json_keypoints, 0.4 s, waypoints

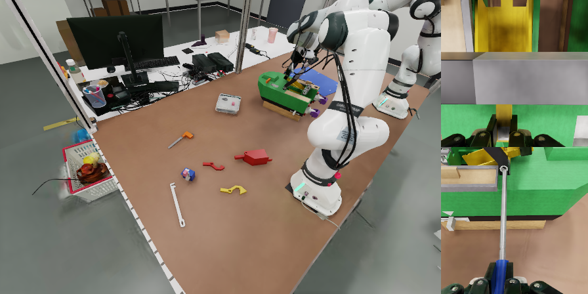R 534 -188 172, -15 65 -74, 97 23 1, 14. L 519 49 177, 17 4 -99, -23 97 0, 16. Camera -50 1170 752, 47 -48 -74, -66 -75 7
{"right": {"points": [551.6, -265.6, 261.6, 517.0, -191.4, 172.1, 550.6, -183.6, 172.3]}, "left": {"points": [499.5, 43.6, 295.6, 515.0, 66.4, 177.4, 523.5, 31.1, 177.3]}}

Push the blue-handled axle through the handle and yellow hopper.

{"right": {"points": [548.6, -257.2, 259.6, 520.5, -181.6, 170.2, 540.3, -176.9, 170.2]}, "left": {"points": [498.8, 44.2, 295.0, 516.9, 58.8, 176.9, 521.5, 39.3, 176.9]}}
